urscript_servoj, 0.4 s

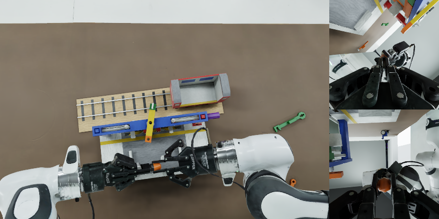R joints 122 -71 -87 -143 4 165 100, 391 27 209, -15 95 -27, -99 -14 4, 22. L joints -37 -20 11 -152 -98 125 -4, 386 60 221, 13 -96 -27, 72 -9 69, 8. Camera 454 15 873, 15 -1 -99, 0 -100 1
servoj([2.1243, -1.2456, -1.5155, -2.4974, 0.0639, 2.8842, 1.7470]) # right
rq_move(192) # right
servoj([-0.6444, -0.3570, 0.1837, -2.6512, -1.7032, 2.1827, -0.0630]) # left
rq_move(230) # left

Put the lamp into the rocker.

servoj([2.1210, -1.2532, -1.5152, -2.4996, 0.0621, 2.8839, 1.7436]) # right
rq_move(254) # right
servoj([-0.6444, -0.3570, 0.1836, -2.6505, -1.7032, 2.1814, -0.0634]) # left
rq_move(198) # left
